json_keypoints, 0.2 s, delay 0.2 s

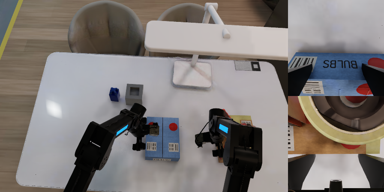R 400 -363 66, -1 -31 -95, -100 1 1, 83. L 422 -8 53, -3 -32 -95, 100 -2 -3, 83. Camera 67 -26 1104, 49 2 -87, 3 -100 -1
{"right": {"points": [401.5, -326.0, 179.9, 451.8, -363.5, 65.4, 348.6, -363.0, 66.4]}, "left": {"points": [425.9, 30.0, 166.8, 473.5, -9.1, 51.7, 370.6, -7.1, 54.5]}}

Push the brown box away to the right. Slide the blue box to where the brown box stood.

{"right": {"points": [402.0, -324.5, 184.3, 453.0, -364.7, 70.8, 349.3, -363.9, 71.3]}, "left": {"points": [427.9, 35.9, 168.0, 477.6, -5.6, 54.4, 373.8, -3.9, 55.8]}}
